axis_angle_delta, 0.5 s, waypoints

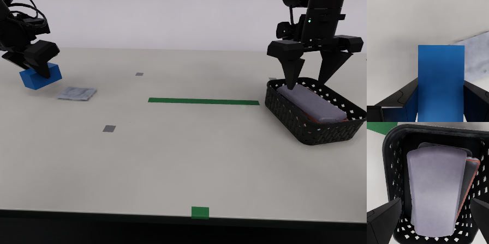R 352 -252 86, -14 -4 -99, 31 -95 0, 80. L 430 387 61, 26 -13 -96, -42 -91 0, 40. Camera -100 10 302, 81 1 -59, 2 -100 1

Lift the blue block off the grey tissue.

right position: 0.1 0.0 0.0; rotation: -0.70 -0.46 -0.54 0.2
left position: -0.1 3.3 -0.7; rotation: 0.01 -0.01 1.00 19.7; gripper: 2.9
